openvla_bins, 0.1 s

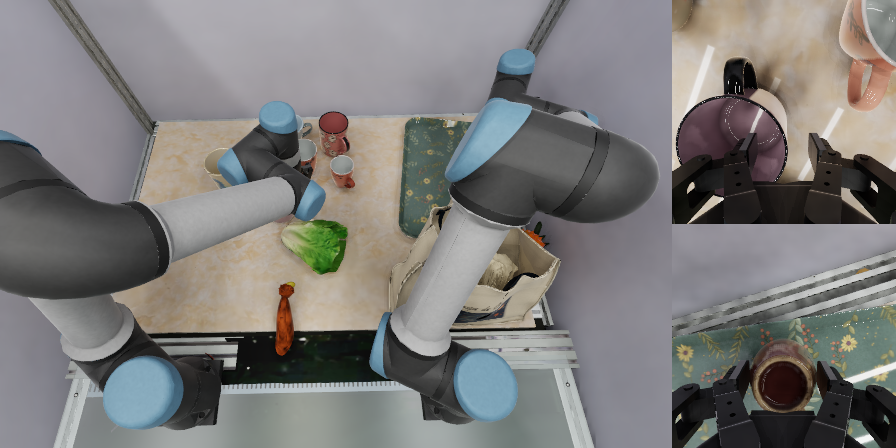R 469 -220 1017, 22 50 84, -29 85 -44, 56. L -127 -89 964, -3 46 89, 89 -39 23, 44. Camera 909, -1 -44 -90

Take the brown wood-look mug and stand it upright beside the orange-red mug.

118 127 120 118 124 136 49 133 124 120 134 137 123 253
